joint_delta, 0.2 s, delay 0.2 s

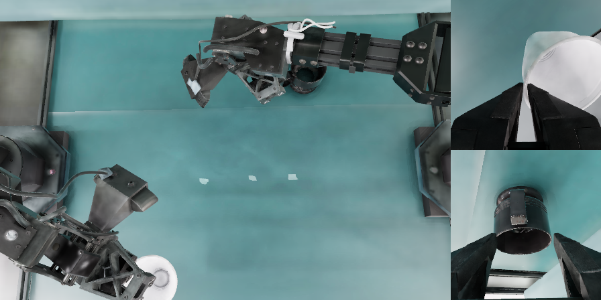R joints -16 36 -23 -17 96 -36, 187 -56 118, 19 -39 -90, 93 36 5, 44. L joints -31 -13 27 0 59 -90, -178 175 195, -15 -25 -96, -49 -82 29, 2. Camera -158 15 811, 26 2 -97, -1 -100 -2

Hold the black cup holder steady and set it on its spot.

R489530451488560482499 L502503500496501505499
